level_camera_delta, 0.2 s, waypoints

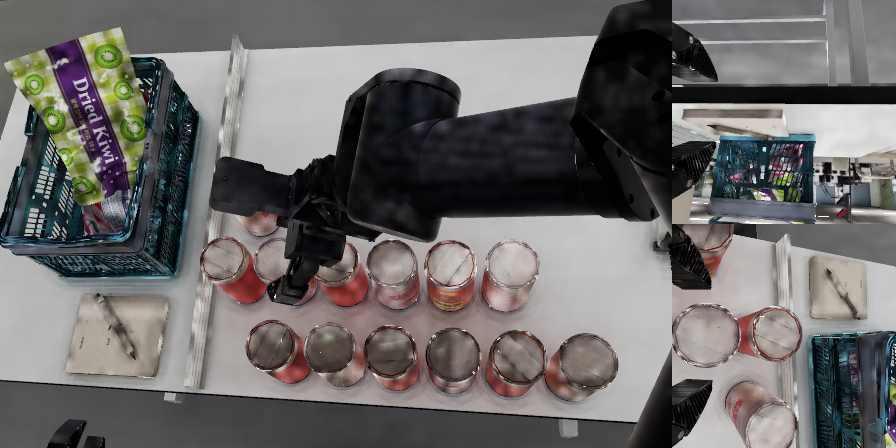R -194 731 265, -52 85 5, 10 1 99, 79. L -494 833 53, 7 31 95, 3 -95 30, 54. Camera 866, -15 91 38, 99 16 0

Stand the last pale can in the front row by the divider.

R498471507501510501501 L500500500500500500501
